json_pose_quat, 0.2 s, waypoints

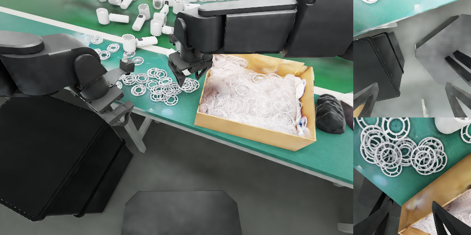R 562 -13 105, 0 0 -100, 49 -87 0, 60. L 436 196 120, 0 0 -100, -61 -79 0, 99. Base. Camera 217 26 467, 50 0 -86, 0 -100 0
{"right": {"position": [0.562, -0.013, 0.105], "rotation": [0.002, 0.968, 0.251, 0.000], "gripper": 0.060}, "left": {"position": [0.436, 0.196, 0.120], "rotation": [0.000, -0.946, 0.325, -0.002], "gripper": 0.099}, "base": [0.000, 0.000, 0.000]}

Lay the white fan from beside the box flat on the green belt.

{"right": {"rotation": [0.001, 0.968, 0.251, -0.001]}, "left": {"rotation": [0.001, -0.946, 0.325, -0.001], "gripper": 0.100}, "base": [0.009, -0.002, 0.005]}
